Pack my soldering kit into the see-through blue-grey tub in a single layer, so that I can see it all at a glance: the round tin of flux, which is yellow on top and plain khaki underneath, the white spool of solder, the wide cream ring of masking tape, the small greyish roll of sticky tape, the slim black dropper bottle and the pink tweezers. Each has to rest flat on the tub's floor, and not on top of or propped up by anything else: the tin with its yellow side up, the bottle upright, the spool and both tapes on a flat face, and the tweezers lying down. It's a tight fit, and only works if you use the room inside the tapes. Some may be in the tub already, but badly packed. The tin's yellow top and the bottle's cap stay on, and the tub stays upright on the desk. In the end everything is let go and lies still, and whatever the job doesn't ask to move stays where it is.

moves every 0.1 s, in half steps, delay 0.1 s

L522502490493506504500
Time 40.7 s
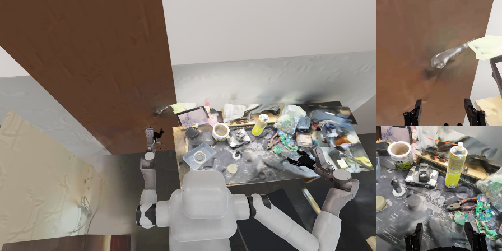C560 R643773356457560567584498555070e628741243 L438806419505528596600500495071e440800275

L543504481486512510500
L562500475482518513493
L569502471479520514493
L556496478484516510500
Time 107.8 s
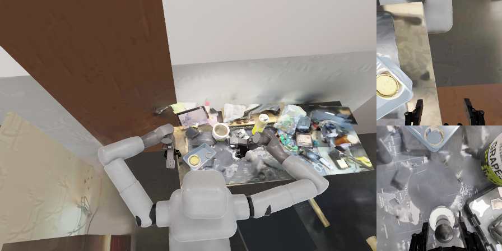C560 R576817376466594504512500599051e637732306 L469807364500599486400499495068e413703328

L472498497
L472498495e471512482
L478498495e476512485
L480498495
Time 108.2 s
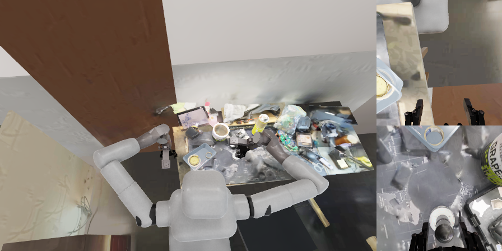C560 R576817376466594504512500599051e637732306 L463807363500599487400499495068e409704325

L476496496
L474496496
L476498496
L479498497
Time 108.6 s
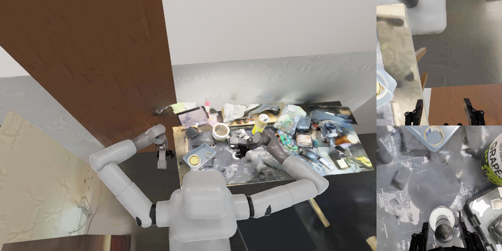C560 R576817376466594504512500599051e637732306 L458807363500599487400499495068e405705322

L481498497
L483498498
L491498498
L491498498
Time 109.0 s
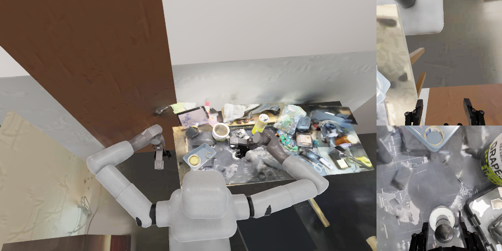C560 R576817376466594504512500599051e637732306 L454807362500599486400499495068e403706320

L489498497
L489498497
L491496498
L491496498
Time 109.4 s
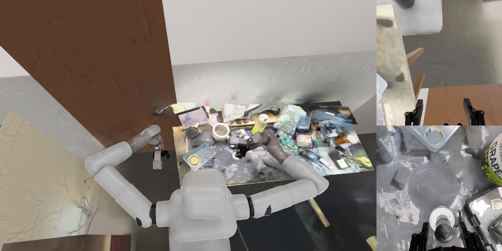C560 R576817376466594504512500599051e637732306 L452807362500599486400499495068e402706318

L491498498e487510491
L491498498e488510493
L493500498
L493498498
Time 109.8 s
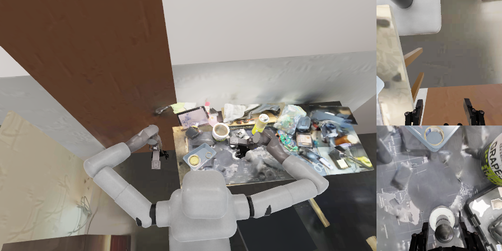C560 R576817376466594504512500599051e637732306 L449806362500599487400499495068e400707317

L495498497
L493498498
L491498498
L491498498
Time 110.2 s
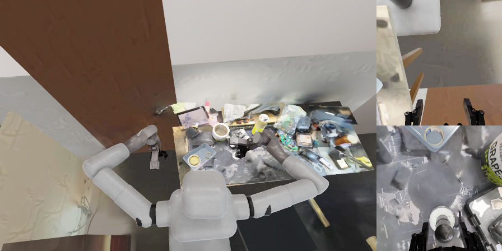C560 R576817376466594504512500599051e637732306 L448806362500599486400500495068e399708316

L491498498
L491498498
L496498499
hold
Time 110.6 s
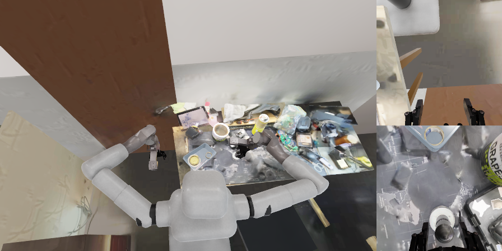C560 R576817376466594504512500599051e637732306 L446806362500599486400500495068e398708315

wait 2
R500500500500502500494
R500500500500502500494
R502500500500500500488
R500500502500500500488
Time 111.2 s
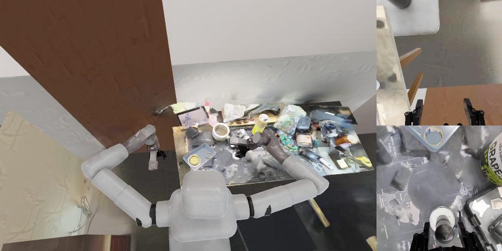C560 R575817376466594504513500599045e637732306 L446806362500599486400500495068e398708315

R500500502500500500488
R502500501500500500488
R502500501500500500488
R502500501500500500488
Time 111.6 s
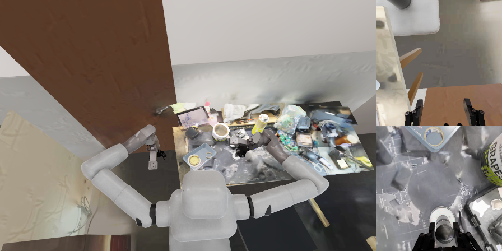C560 R575817375466594504512500599029e637732306 L446806362500599486400500495068e398708315

R502500501500502498488
R502500501500502498494
R502500501500500500494
R502488501500500500494
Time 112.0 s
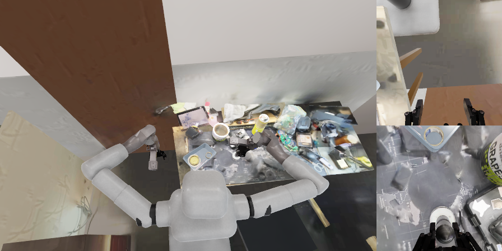C560 R575817375466594504513500599028e637732305 L446806362500599486400500495068e398708315

R502476501500500500504
R501476506
R499476506
R501474504
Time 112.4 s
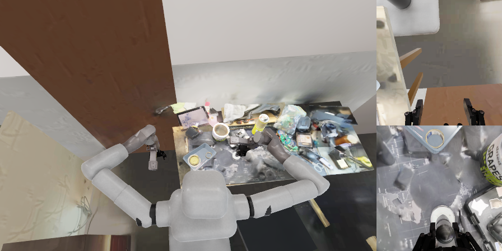C560 R576814375466594503512501599028e637731305 L446806362500599486400500495068e398708315

R499480506
R501490506
R500496502
R500496502
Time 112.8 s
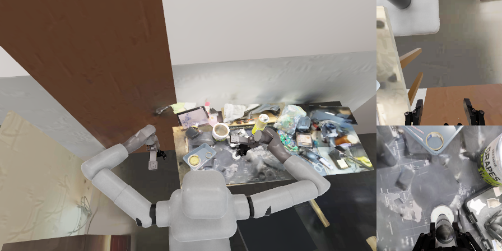C560 R575811375466594504512501599028e637731305 L446806362500599486400500495068e398708315

R501496504
R501496504
R501498504
R501498504
R501498504
R501498504
R501496504
R501498504
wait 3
R490494502
R478490503
R469488501
R473490500
R473490500
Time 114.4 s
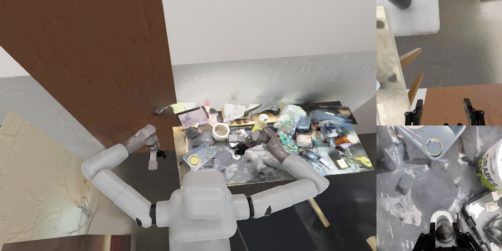C560 R571810376466594504513500599028e637731307 L446806362500599486400500495068e398708315

R471488501
R467486500
R469488499
R469488499
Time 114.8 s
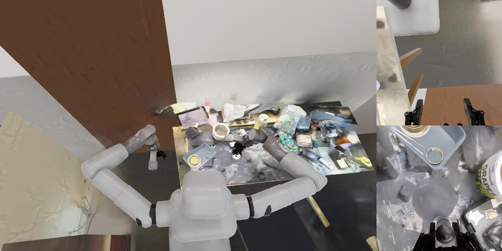C560 R566808376466594504513500599028e636731309 L446806362500599486400500495068e398708315

R469488499
R478490501
R478492501
R475490500
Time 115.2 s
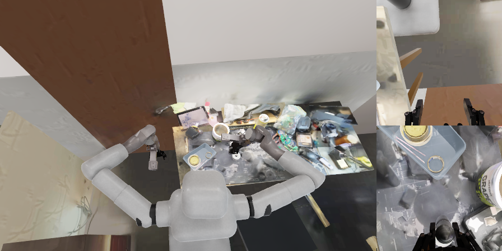C560 R562806376466594504513500599028e635731312 L446806362500599486400500495068e398708315

R469488499
R469488499
R469488499
R469488499
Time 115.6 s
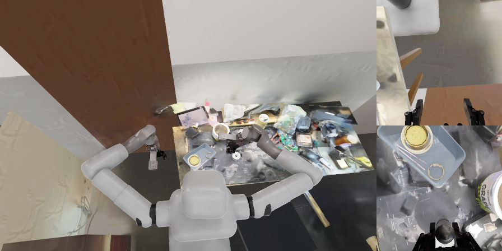C560 R557805377466594504513500599028e633731315 L446806362500599486400500495068e398708315

R467488500
R479492499
R479494499
R475494500
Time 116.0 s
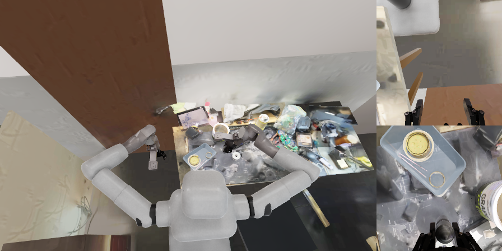C560 R552803377466594504513500599028e631731318 L446806362500599486400500495068e398708315

R467494500
R467494498
R468496497
R468496497
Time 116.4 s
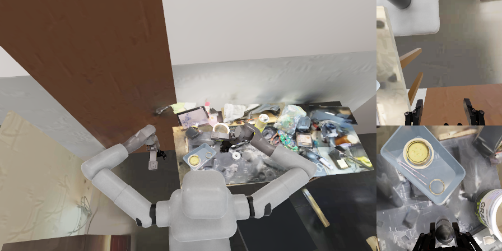C560 R546802377466594505513500599028e629731322 L446806362500599486400500495068e398708315

R473498498
R473500498
R473502498
R473502498
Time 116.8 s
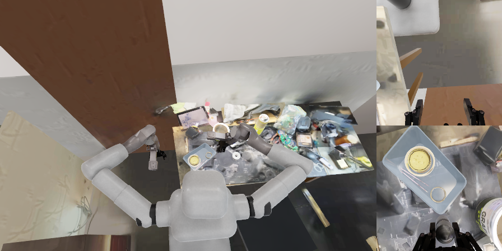C560 R541801377466594505513500599028e627731325 L446806362500599486400500495068e398708315

R477502499
R480502501e487492515
R482502500e487490515
R486500501
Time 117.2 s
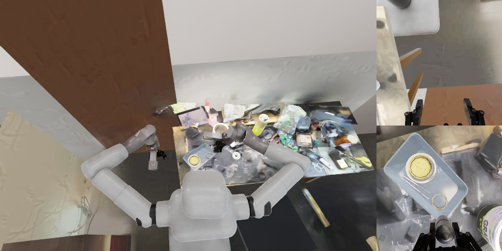C560 R536802377466594504513500599028e624731328 L446806362500599486400500495068e398708315

R487500499
R487502499
R487502499
R488502501
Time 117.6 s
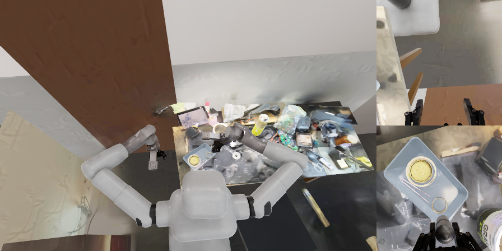C560 R534802377466594504513500599028e623731330 L446806362500599486400500495068e398708315

R490502500
R490502500
R489502499e492486508
R489500499e492484508
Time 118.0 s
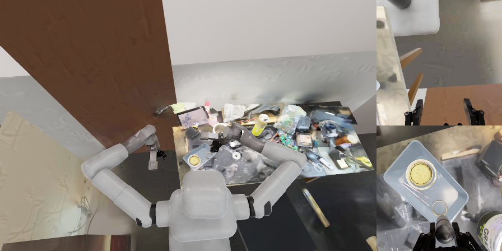C560 R531802377466594504513500599028e621731332 L446806362500599486400500495068e398708315

R492500502
R494500501
R496502499
R494502499
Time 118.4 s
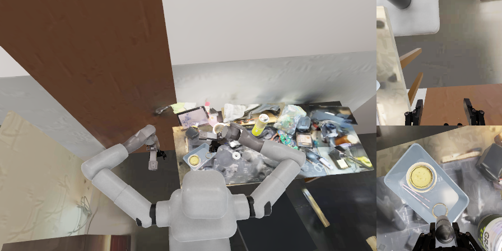C560 R530802378466594504512500599028e620729333 L446806362500599486400500495068e398708315

R492502500
R490502500
R489502499e492486508
R493502498e493482506
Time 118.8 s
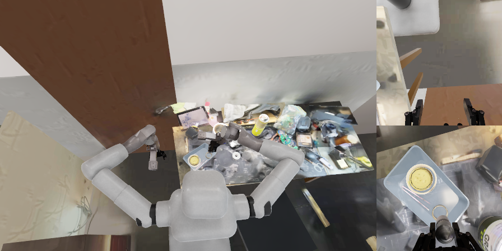C560 R528802378466594504513500599028e619729334 L446806362500599486400500495068e398708315

hold
hold
hold
hold
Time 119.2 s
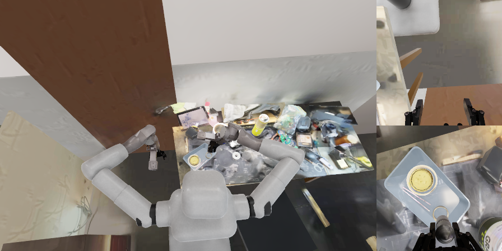C560 R528803377466594504513500599028e618728335 L446806362500599486400500495068e398708315

R500512500
R500524500
R501532498
R501526498
R501526498
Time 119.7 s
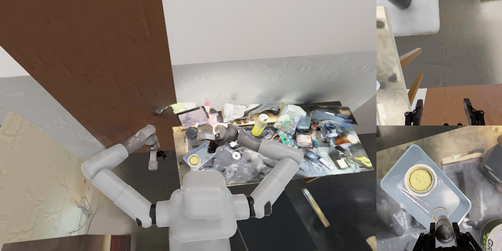C560 R528807378466594504513500599028e618729335 L446806362500599486400500495068e398708315

R501530498
R503532495
R501528496e495498503
R501520498e495494505
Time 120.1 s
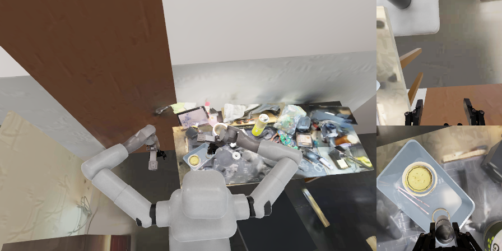C560 R528812377465594504513500599028e618731335 L446806362500599486400500495068e398708315

R502516500
R502516501
R501520498
R501520498
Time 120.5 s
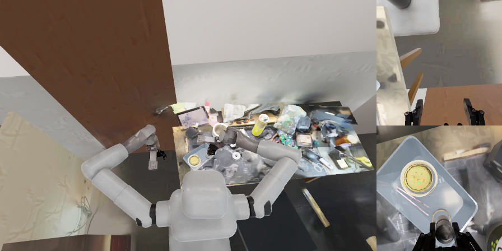C560 R528815378466594504513500599028e617731336 L446806362500599486400500495068e398708315

R500514498
R501512498
R501512498
R501514498
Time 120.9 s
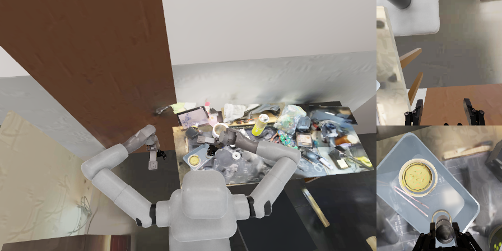C560 R528818377466594504513500599028e617732336 L446806362500599486400500495068e398708315

R502512500
R500512500
R500512498
R501512498
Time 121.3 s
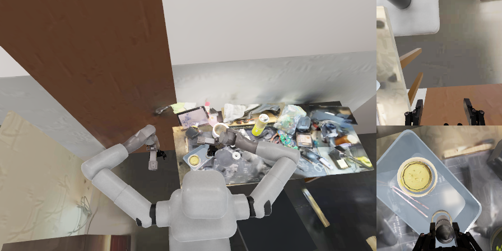C560 R528819378466594504513500599028e617732336 L446806362500599486400500495068e398708315

R501512498
R501512498
R500512498
R500512500
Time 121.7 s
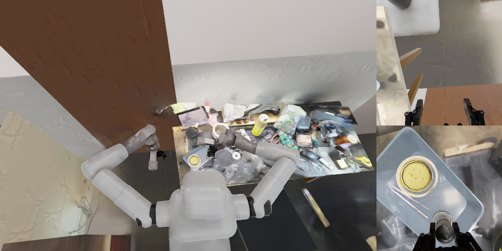C560 R528821377466594504513500599028e616733336 L446806362500599486400500495068e398708315

R502512500
R501510498
R501508498500500498514
R501506498500500498508
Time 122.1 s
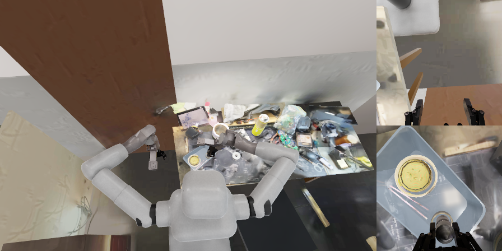C560 R528823378466594504513500599029e616734336 L446806362500599486400500495068e398708315

R501504498
hold
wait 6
R502488500
R502476500
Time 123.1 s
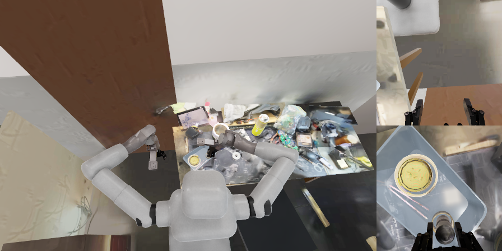C560 R528823377467594504513500599036e616734337 L446806362500599486400500495068e398708315

R500468500
R500466500
R500476500
R511484501500502502507
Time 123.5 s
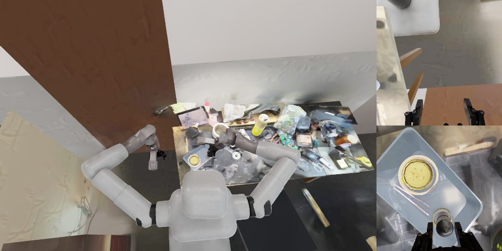C560 R529818377467594504513500599036e617732336 L446806362500599486400500495068e398708315

R522492499500506500507
R529492499500506500500
R526492498500506500500
R529494499500506498500
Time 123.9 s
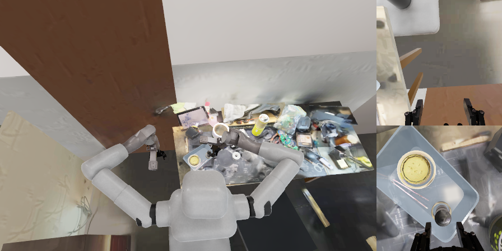C560 R533817377467594505516500599042e620731333 L446806362500599486400500495068e398708315

R528494497500506498500
R528494497
R528496497500506498508
R528500497500506498508
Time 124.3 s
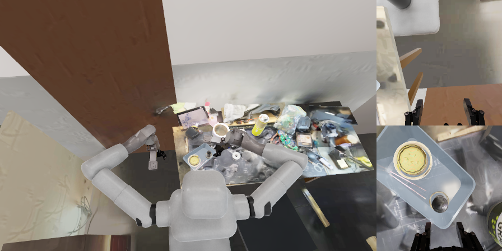C560 R540816377469595506521501598045e624730329 L446806362500599486400500495068e398708315

R528500497500506500506
R528500497500506500500
R528500497500506500500
R528502497500504498500
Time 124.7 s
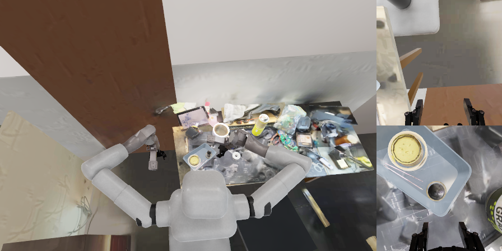C560 R545817377470595507525501597050e626730326 L446806362500599486400500495068e398708315

R530502497500504498500
R526500496500506500500
R526500496500506500508
R528500497500506498508e510490483
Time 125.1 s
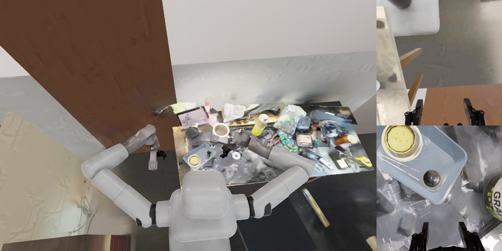C560 R551817376472596508529501596053e629730322 L446806362500599486400500495068e398708315

R530502497500506498505
R529500499
R528500497500504500500
R528500497500506498500
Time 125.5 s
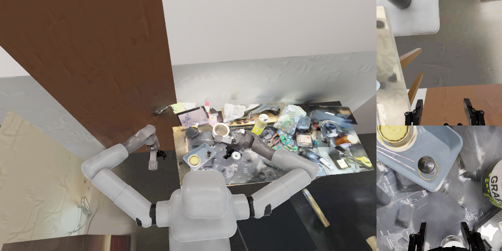C560 R557818376473596509532501595058e631729319 L446806362500599486400500495068e398708315

R528500497500506498500
R522500497
R524500498500506500512
R524500498500506500512
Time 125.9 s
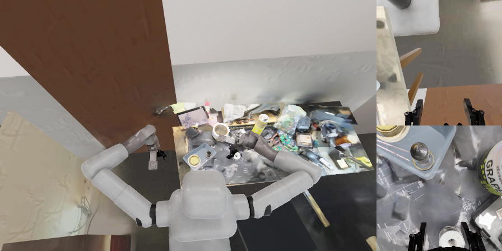C560 R562818376475596509535501593060e633729316 L446806362500599486400500495068e398708315

R526502498500506498508
R526502498
R524500496500504500500
R522500499500506500500
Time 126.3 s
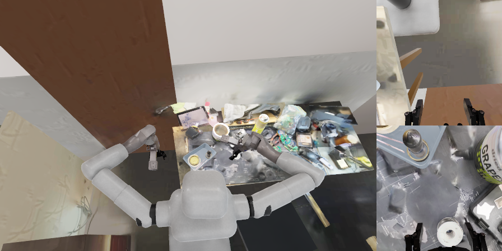C560 R568819375476597510539501592070e634729312 L446806362500599486400500495068e398708315

R518500500
R510500500
R511498501500502500500
R513498501500504500500
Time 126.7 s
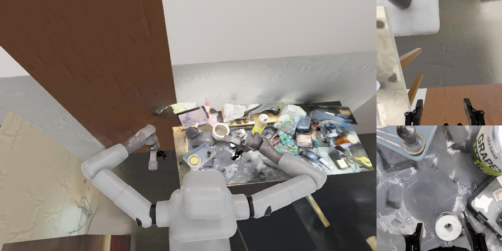C560 R571819375476597510541501591070e635729310 L446806362500599486400500495068e398708315

R515500501
R515500501502504500500
R513500501
R510500500
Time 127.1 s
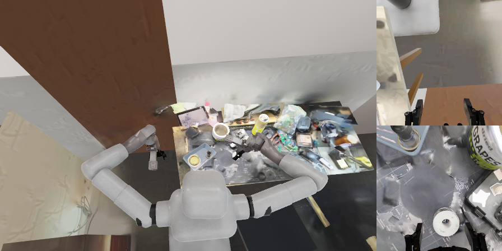C560 R573820375477597511543500590070e636729309 L446806362500599486400500495068e398708315

R508500498500502500500
R508498498
R508498500
R508498498
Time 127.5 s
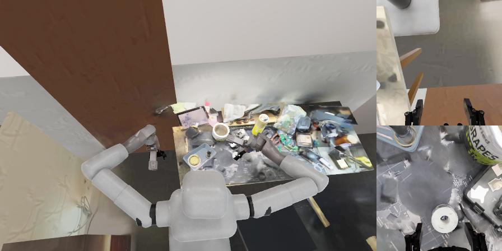C560 R576820375478597511544500590070e637729307 L446806362500599486400500495068e398708315

R508500500500502500500
R508500500
R510500500500502500500
R510500500500504500500
